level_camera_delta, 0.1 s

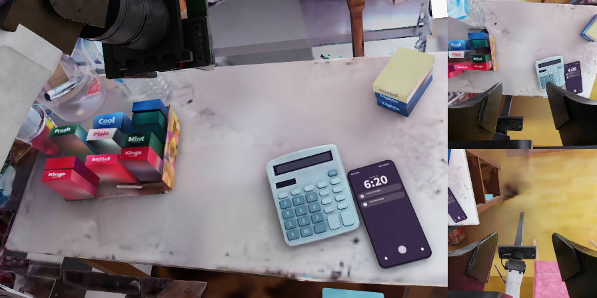R 394 386 219, 6 89 46, 99 2 -16, 87. L -174 412 360, 3 83 56, 100 0 -7, 70. Camera 699, -24 84 48, 96 27 0

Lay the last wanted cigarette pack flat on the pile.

done
